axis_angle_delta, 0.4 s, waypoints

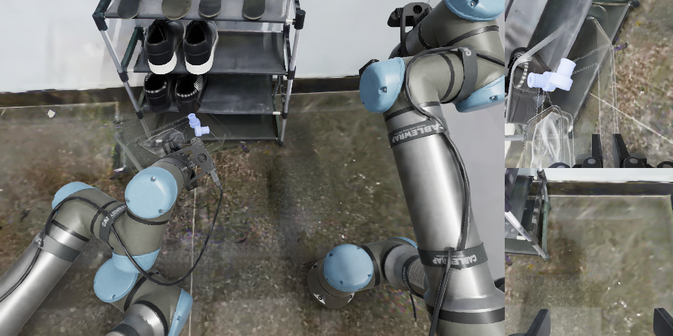R 381 -395 506, 47 1 -88, 3 -100 1, 88. L 257 112 370, 71 -2 -71, -65 -42 -63, 14. Camera -183 -45 993, 55 -2 -84, -4 -100 0

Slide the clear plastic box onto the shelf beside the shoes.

right position: 0.0 0.0 0.0
left position: 7.7 -10.0 -8.8; rotation: 0.00 0.05 -1.00 26.3; gripper: 0.0
